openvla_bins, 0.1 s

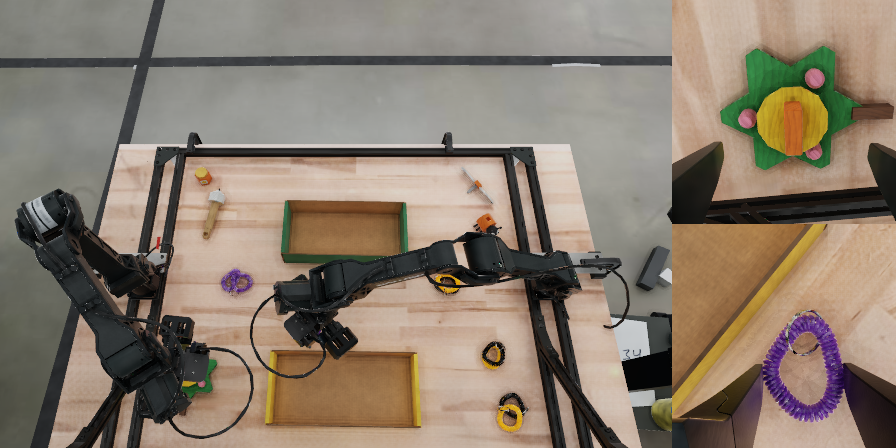R -52 230 1000, -25 57 79, -64 -71 31, 42. L -320 299 929, 1 41 91, -10 91 -41, 79. Camera 1047, -1 -41 -91

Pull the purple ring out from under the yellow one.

129 129 131 128 128 128 0 128 128 128 128 128 128 254
